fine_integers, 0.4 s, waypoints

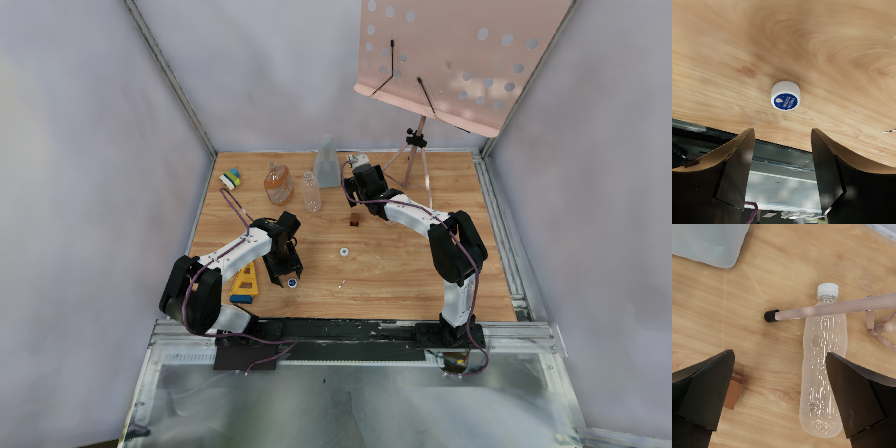R 467 -62 118, 81 13 -58, 30 -93 22, 85. L 166 189 59, -1 1 -100, 43 -90 -1, 51. Camera -146 8 964, 49 3 -87, 1 -100 -3
46674,-6248,11829,26834,5828,14174,8488,16571,18949,5884,-30559,-6914,105,5058

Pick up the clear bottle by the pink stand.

47850,-12129,8970,26317,5219,10069,8370,16571,18949,5884,-30559,-6914,105,5152
